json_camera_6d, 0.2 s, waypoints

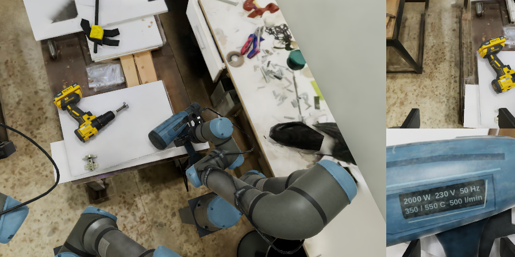R -45 40 1226, -49 12 86, 74 -46 49, 88. L -536 56 711, -33 -18 93, 92 -28 27, 88. Camera 1216, 18 -31 -94
{"right": {"position": [-0.045, 0.040, 1.226], "rotation": [-0.455, -0.880, -0.134, 0.743, -0.458, 0.488], "gripper": 0.088}, "left": {"position": [-0.536, 0.056, 0.711], "rotation": [-0.207, -0.944, -0.258, 0.922, -0.277, 0.270], "gripper": 0.088}}

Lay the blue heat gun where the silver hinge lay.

{"right": {"position": [-0.046, 0.040, 1.226], "rotation": [-0.455, -0.880, -0.134, 0.742, -0.459, 0.488], "gripper": 0.048}, "left": {"position": [-0.536, 0.056, 0.711], "rotation": [-0.207, -0.944, -0.258, 0.922, -0.277, 0.270], "gripper": 0.088}}
